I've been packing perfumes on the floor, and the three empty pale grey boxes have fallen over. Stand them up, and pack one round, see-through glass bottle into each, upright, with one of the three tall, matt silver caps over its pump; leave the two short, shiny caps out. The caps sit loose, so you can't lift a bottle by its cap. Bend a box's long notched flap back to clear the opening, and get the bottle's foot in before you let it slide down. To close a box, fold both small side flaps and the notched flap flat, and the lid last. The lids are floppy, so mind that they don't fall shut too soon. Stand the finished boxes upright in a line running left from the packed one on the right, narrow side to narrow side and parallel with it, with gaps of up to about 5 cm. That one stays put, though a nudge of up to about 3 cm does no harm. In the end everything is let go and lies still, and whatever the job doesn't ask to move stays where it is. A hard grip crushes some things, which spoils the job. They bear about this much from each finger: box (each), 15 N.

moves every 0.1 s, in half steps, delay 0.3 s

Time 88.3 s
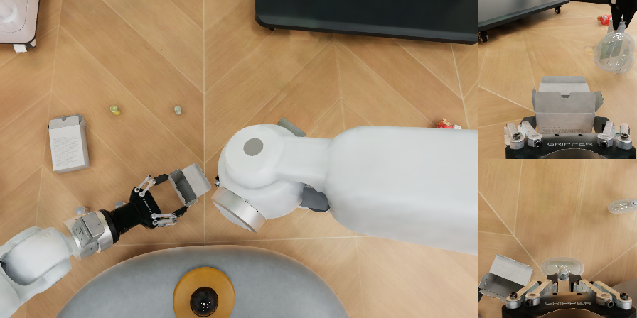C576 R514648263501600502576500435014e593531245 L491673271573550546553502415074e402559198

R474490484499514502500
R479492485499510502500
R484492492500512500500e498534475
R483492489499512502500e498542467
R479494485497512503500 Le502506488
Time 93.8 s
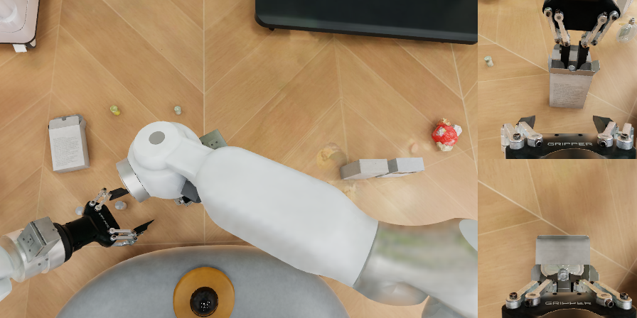C576 R488671271500600501553501415014e563560230 L467669261554576536559496419077e384545190

R501508496 L465508502479490529492
R500502497500500500514 L470508501480490525492
R498500496500500500510 L476506504485492521492
R500502497500500500507 L478504505488494518492
L489502504494496511492
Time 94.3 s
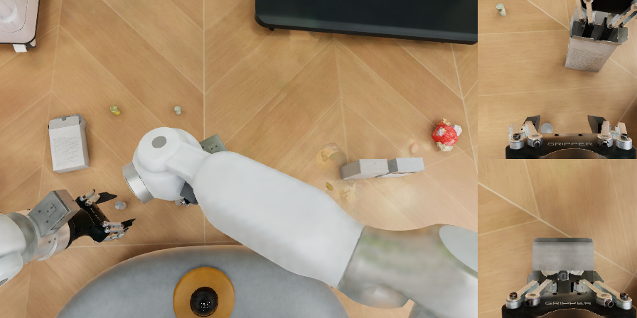C576 R488675271500600501553501415016e560562229 L457673259529593521566496425064e384544194

L489502507496496507492
L484504500492496509492e505488532
L485504503494496511492e507486542
L482504506494498513492
L484506497493496512494
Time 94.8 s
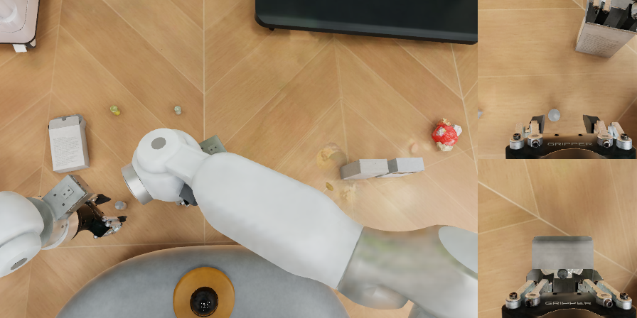C576 R488675271500600501553501415023e560562229 L453674258518597514570498429051e387544200

L486504501494498511500
L487502503498500506500e505480535
L492500504
L494500501
hold
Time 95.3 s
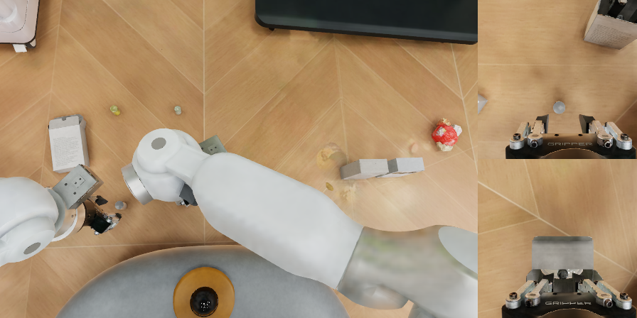C576 R488675271500600501553501415023e561562229 L450675259510599510572500430043e389541209

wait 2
R500470500 L497516503
R500440500 L501534506
R498420506 L505542504
R499448507 L503528500e520498532
R505450507 L502530501e524496538
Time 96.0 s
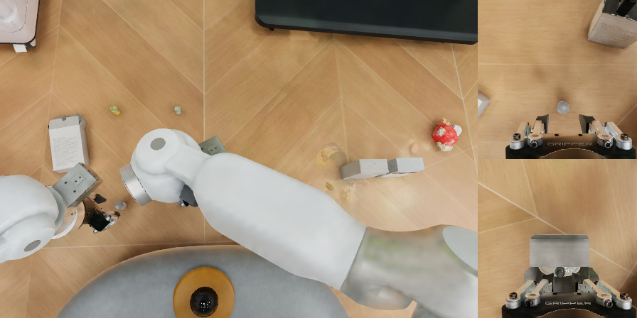C576 R488670270501600500553500415023e563561229 L450677260509599511572501430043e390540212

R516438503 L497538510
R514434509 L501542506
R535458514502500501540 L497524500
R562480512502500501540 L500508497e510492519
R582492513500500500540 L501502498e508486525
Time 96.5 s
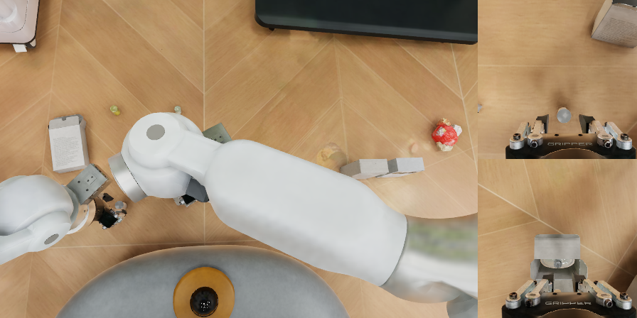C576 R490656270500600500553500415023e571557232 L451686261510599511572501430043e396542217

R578492512500500500536 L500500503500502503494
R574492511500502500524 L500500500499502502494
R575492510500502500513 L504500498500502500488
R549496507 L500500500500500500488
R550496505 L500500500500500500488e509484523
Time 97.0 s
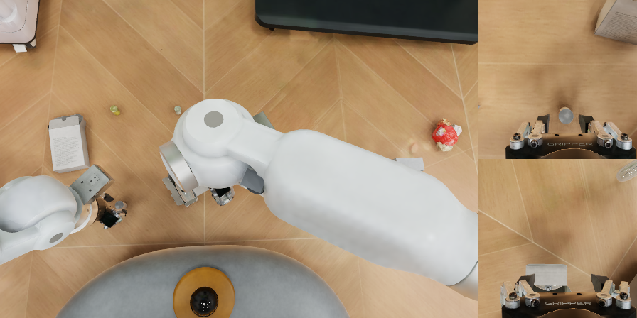C576 R507653273500600501553501416085e584554231 L451687261509599510572501430038e398541220

R557494506 L501500498500500500488e511482527
R579496511 L497500503500502503488
R550496505 L500500500500500500488
R549496504 L501500498500500500490
R557494506 L498500499500500500494
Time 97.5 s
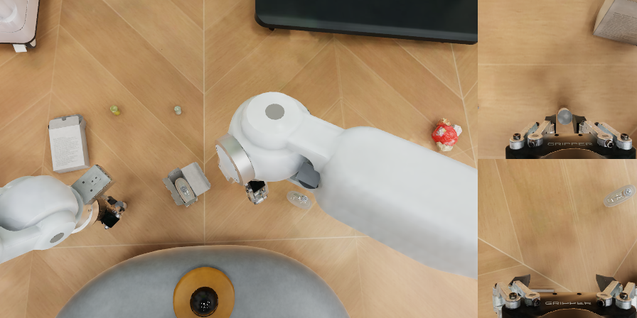C576 R522652275500600501553501415087e596550228 L450687261508599510571501430020e399539223

R581494512e548490470 L498500499500498500494e509484523
R552496506e529496477 L500500500500500500494e511484525
R547496503 L499472502500504500504
R559494504 L502444501
R581494512 L502428507
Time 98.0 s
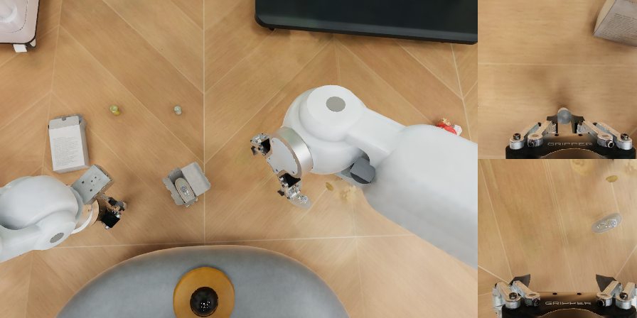C576 R536651277500600501553501415087e605547224 L451687261509599510572501430019e398537224

R552496506 L507452504
R547496505e522496479 L512452502500504500500e492456522
R557494506e527494473 L510440498500506500500e490444528
R580494509 L509428505500506500500
R555496506 L501456498
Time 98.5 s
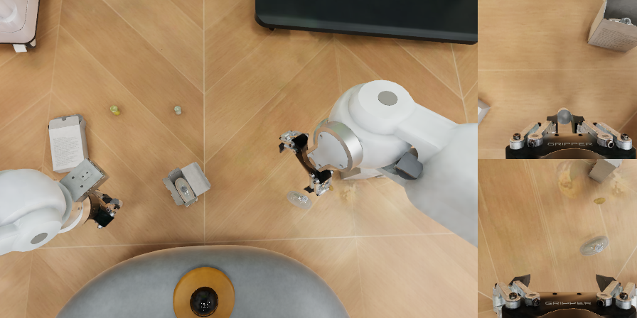C576 R548650279499600501554501416087e613544220 L452675261509599510570501429019e394529225

R522498502 L506454499498504499500
L505440497498506499500e493440521
L507428504501506498500e494430526
L517432504500508500500
L528436500499506502500
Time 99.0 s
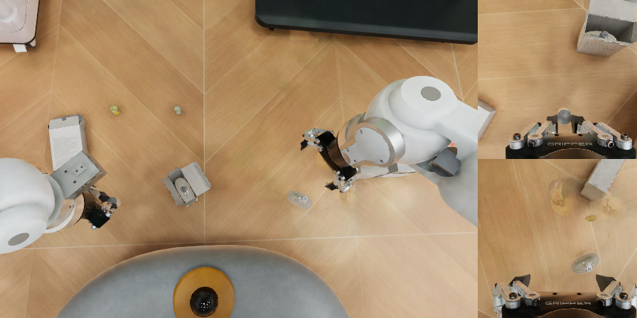C576 R558649280500600501553501415087e617542216 L454660262510599509566500425019e391519229

L526454503500504500500
L543470507500506497500e535460542
Re498508493 L555478509498506499500e554462557
Re498508493 L547482513500508503500
L544492510500506503500
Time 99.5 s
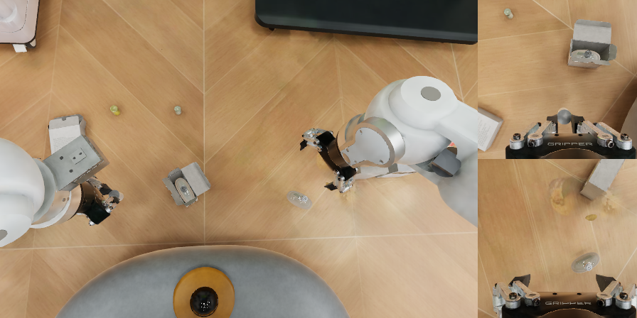C576 R558649280500600501553501415087e617543216 L461647263511599509561500421019e393509234

L552500509499504502500
L559500513498504499500e568482546
L536502509e561470542
L515512510500502503500
L509520508500502503500
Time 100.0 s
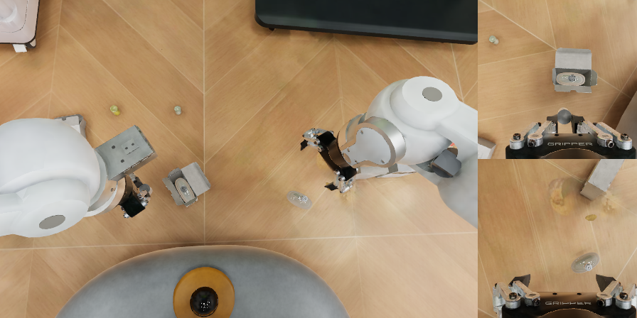C576 R558649280500600501553501415087e617543215 L478644266512599508555500417019e404506243

L515520504e552486528
L509516505500500503500e555478527
L498512509
L496512507500500503500
L499512507e533486514
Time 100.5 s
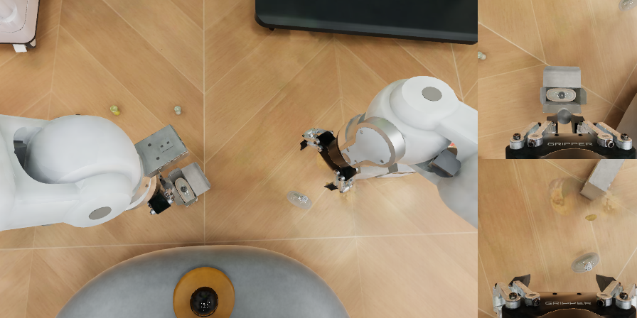C576 R558649280500600501553501415087e616543215 L484647267512599507552500415019e416504250

L501512506e537484515
L496508507500500503500
L492506506
L489504507
L488504505
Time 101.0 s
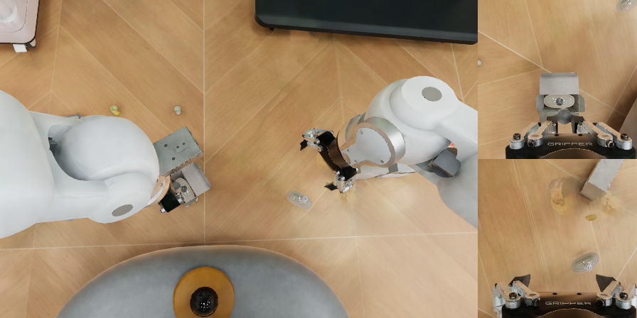C576 R558649280500600501553501415087e616543215 L487650268512599507550500414019e423503253

L487502503
L487502503
L487502503
L487502503
L492500504
L496500505
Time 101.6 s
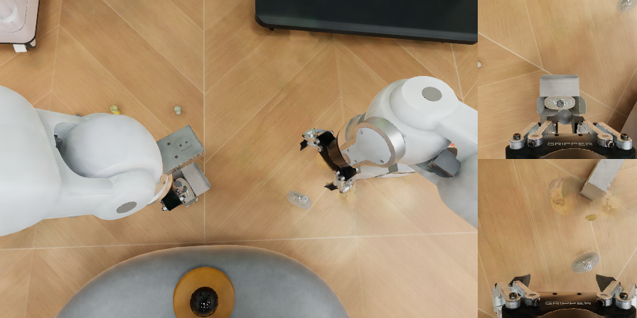C576 R558649280500600501553501415087e616543215 L487650268512599507550500414019e424503253

hold
hold
hold
hold
L511520506
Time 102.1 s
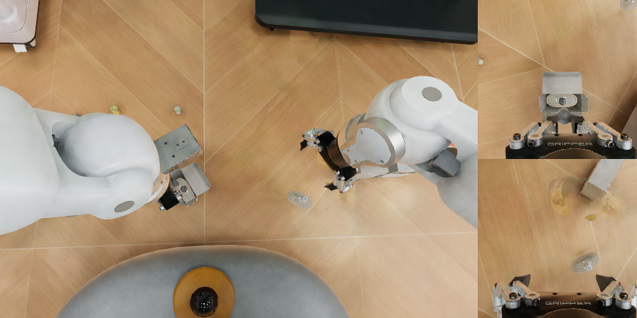C576 R558649280500600501553501415087e616543215 L486650269511599507551500414019e425504253

L522540511
L519556505
L506556502
L497544500
L497538497
L501534498
L500528497
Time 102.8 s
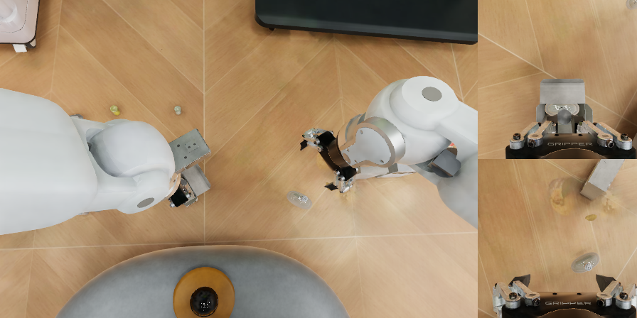C576 R558649280500600501553501415087e616543215 L489661270511599507551500414019e430511253

L498522499e496526492
L498520499e495524491
L500518497
L498516499
L500516500
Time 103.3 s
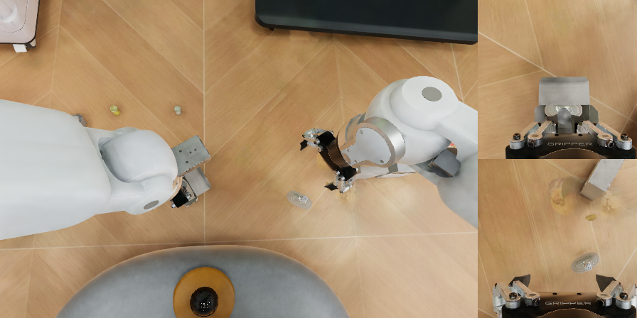C576 R558649280500600501553501415087e616543215 L489667270511599507551501414019e432516252

L501516498
L500512497
L500506497
hold
L501502498502502501514
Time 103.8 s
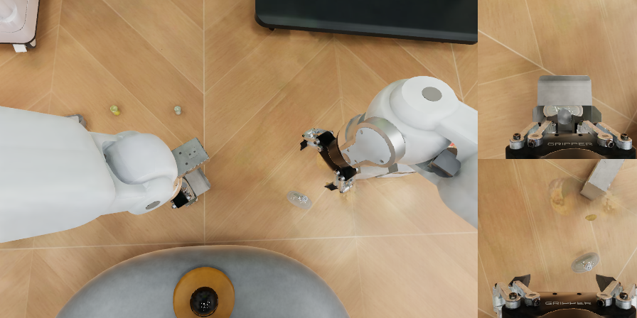C576 R558649280500600501553501415087e616543215 L489671271511599507552500414019e432519251

L501502498502502501510
L500502497500500500507e493506496
Le491506495
hold
hold
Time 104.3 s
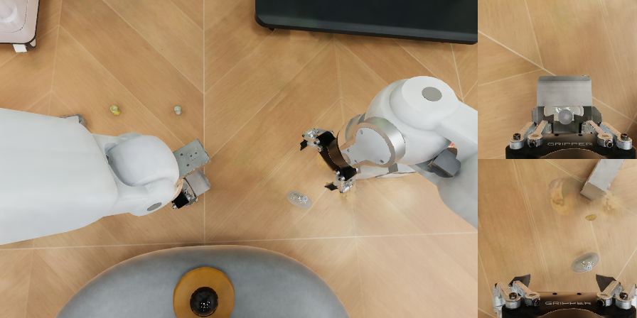C576 R558649280500600501553501415087e616543215 L489671270511599508551501414029e432520251

hold
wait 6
L500478500
L500456500
L502440504
L502440504
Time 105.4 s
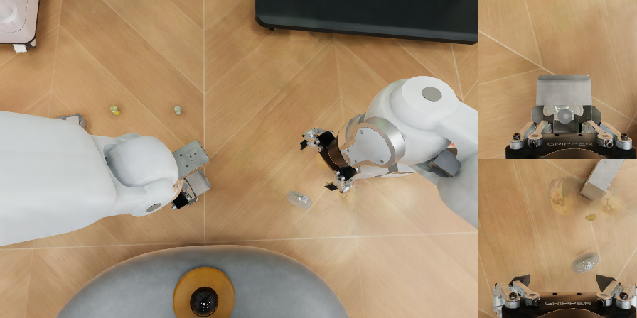C576 R558649280500600501553501415087e616543215 L489670270511599508551501414029e431519251

L502464501498500499540
L502486501498500499540
L500498500500500500540
L500498500500500500540
L500498500500500500532
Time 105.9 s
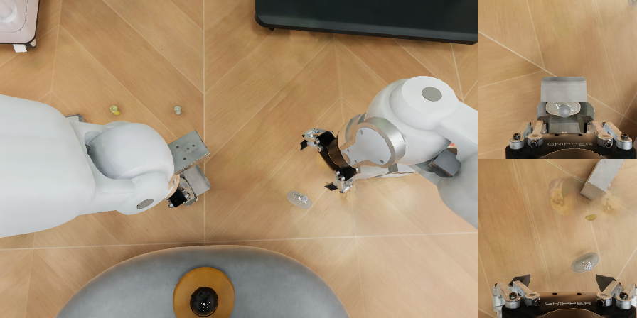C576 R558649280500600501553501415087e616543215 L489660270511599507551501414058e427512252

L500498503500500500519
L499500502500500500506
hold
hold
hold
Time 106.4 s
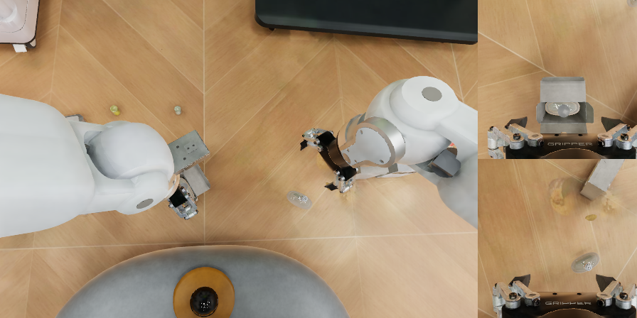C576 R558649280500600501553501415087e616543215 L489660270511599507551501414101e427513252

L502524501
L503550503
L503540497500500500495
L500516497500500500495
L502502501500500500490
L503500500500500500490
L504500498500502500490
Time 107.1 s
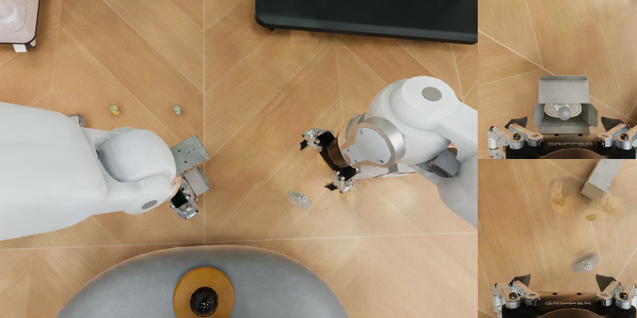C576 R558649280500600501553501415087e616543215 L489666270511599507551501414098e429517251

L503500497500502500490
L501500498500500500492
L500500500500500500495
hold
hold
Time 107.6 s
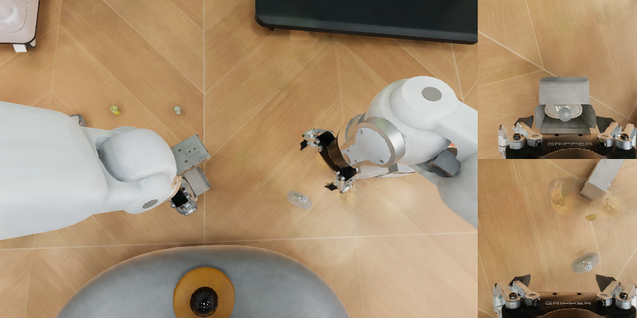C576 R558649280500600501553501415087e616543215 L489666271511599507551501414082e429517251

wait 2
L498492499
L498484499
L499486502500500500495
L500494503501500498495
L500498500500498500490
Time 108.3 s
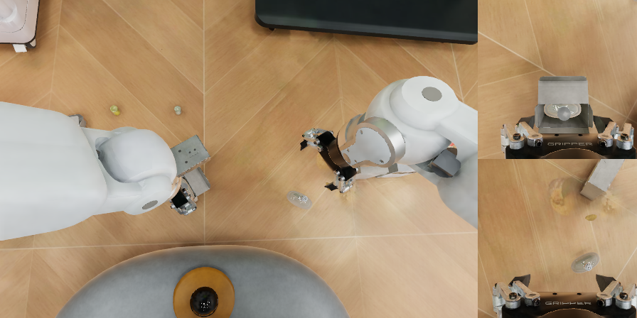C576 R558649280500600501553501415087e616543215 L489665270511599507551501414080e429516252

L499498502500498500490
L502500501500500500490
L502500501500500500490
L499500502500500500490
L500500500500500500490
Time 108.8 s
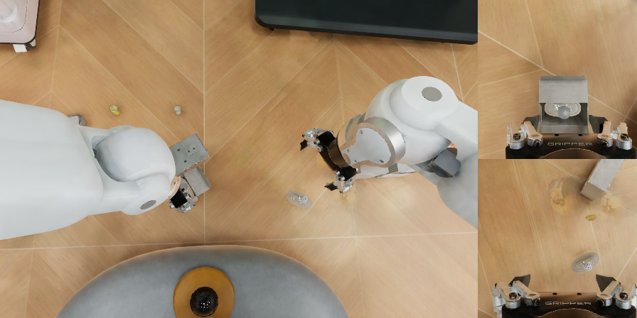C576 R558649280500600501553501415087e616543215 L489664270511599507551501414067e429515252

L500500500500500500490
L500500500500500500493
hold
hold
hold
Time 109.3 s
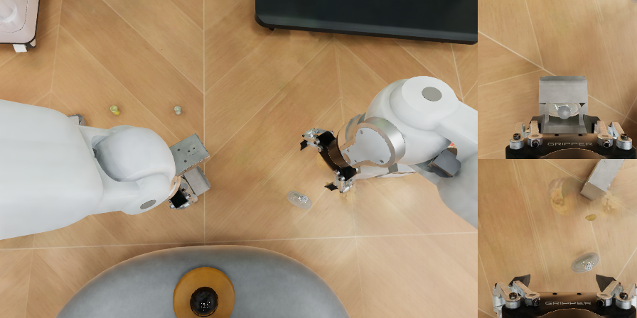C576 R558649280500600501553501415087e616543215 L489664270511599507551500414052e429515252

hold
L500502500500500500495
L500504500500500500495
L500508500500500500492
L501508498500500500494
L500506497
hold
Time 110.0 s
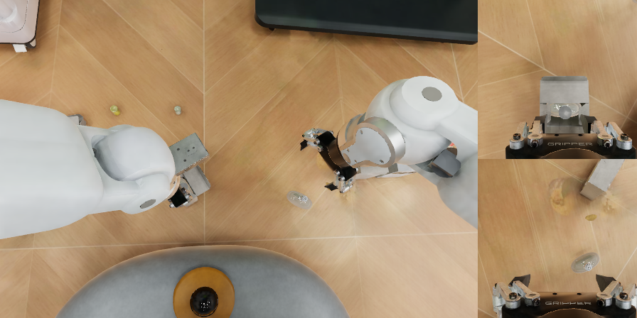C576 R558649280500600501553501415087e616543215 L489665271511599507551501414045e428515252

L492470494
L485438490
L464452481
L450482466
L456502466
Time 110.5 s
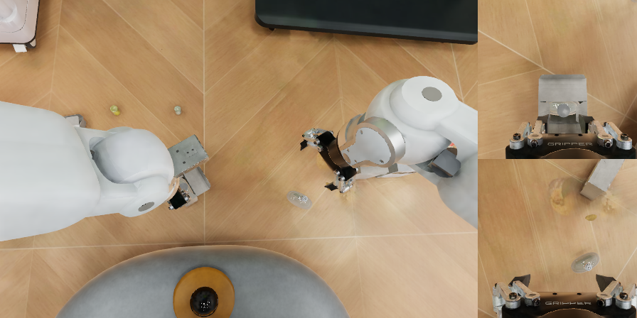C576 R558649280500600501553501415087e616543215 L487660269511599507551501414042e426514251

L472522480
L486540491e510522498
L503532500e523518503
L525510513
L542496527
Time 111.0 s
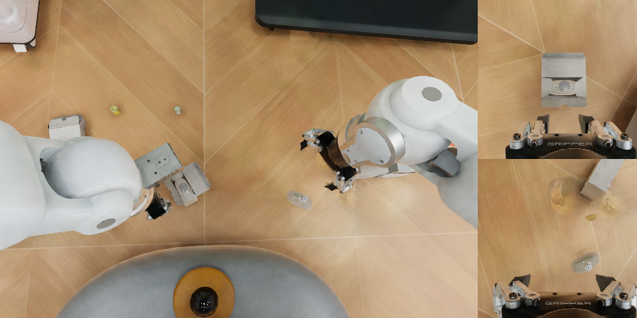C576 R558649280500600501553501415087e616543215 L479661265512599508551501414042e421510251

L541498526
L533506520
L526510516
L516512508
L513512506
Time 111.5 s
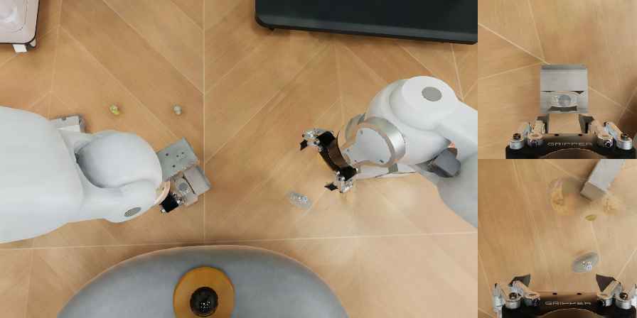C576 R558649280500600501553501415087e616543215 L487663269511599508551501414042e427513252

L509506502
L504502501
L494472495
L486446489
L489456494
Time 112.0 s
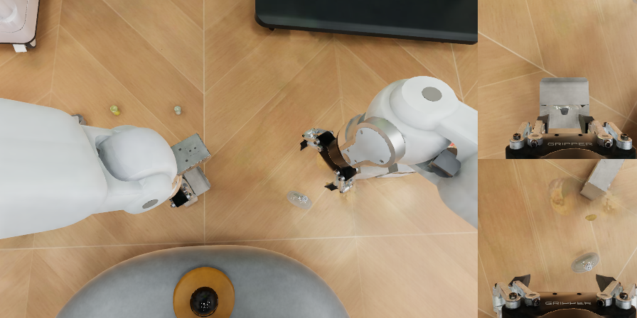C576 R558649280500600501553501415087e616543215 L489665271511599508551501414042e429514252

L500484497
L501498496
hold
hold
hold
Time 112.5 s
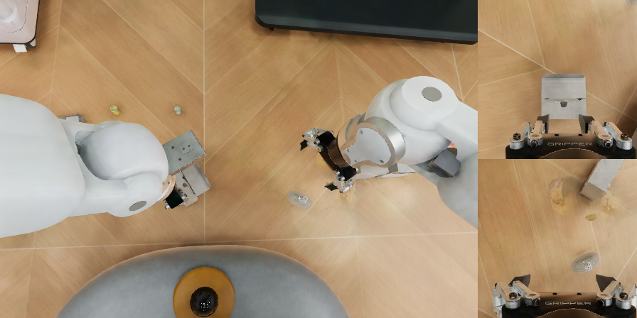C576 R558649280500600501553501415087e616543215 L487658270511599508551501414042e426510252

hold
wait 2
L511500509489500491540
L520500517478500482540
L516500534477498481538
L516502534476498482519
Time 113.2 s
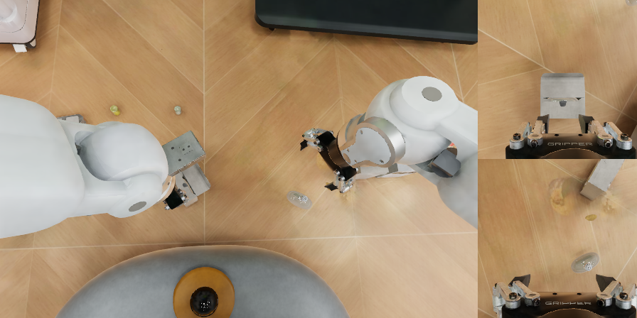C576 R558649280500600501553501415087e616543215 L489658268514599503551495414052e427510252

L517502532476498482508
L516504534477498484500
L515506533477500484500
L516506531476500482500
L509536523486498491500
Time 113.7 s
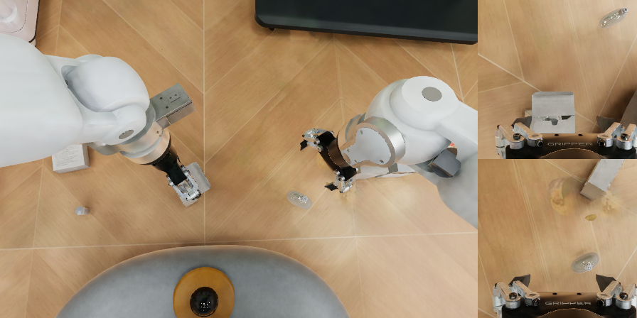C576 R558649280500600501553501415087e616543215 L495657274532592480548466419090e432516252

L503568515
L514566480
L521554465
L515508476e483506496
L509472489e462478508
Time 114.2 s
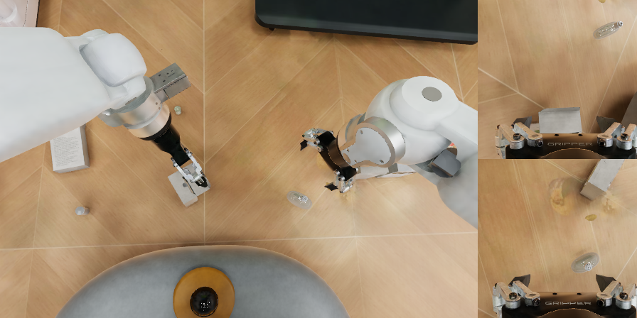C576 R558649280500600501553501415087e616543215 L499666276539587470545453424090e441528249

L500452500
L491454495
L481466482
L475474477
L468478473
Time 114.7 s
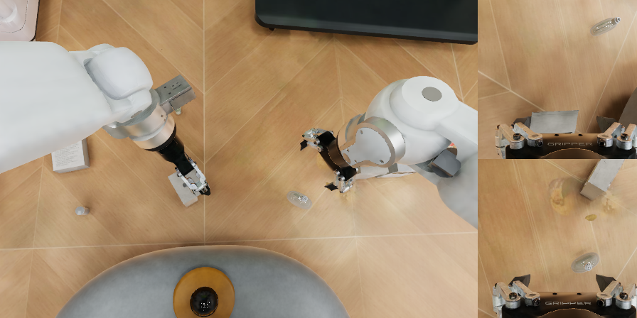C576 R558649280500600501553501415087e616543215 L499662273539587470546454424090e436527249

L466476472
R471506497 L469474487500496503500
R441510493 L473474498501492506500
R421514486 L476472507502492507500
R448510491 L486480504502494504500
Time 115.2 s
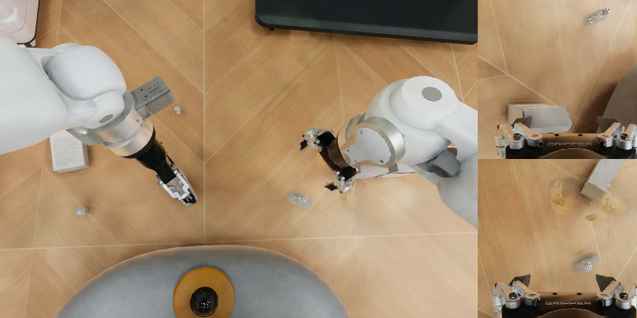C576 R557649280500600501552501415087e615544216 L491656268538588471547454425090e426519250

R451510491 L478498508502490507500e496480505
R445512491 L463512511501484511500e497484503
R422514488 L446518515503482515500
R450510492 L465512508501488508500
R451508493 L465512508501486508500
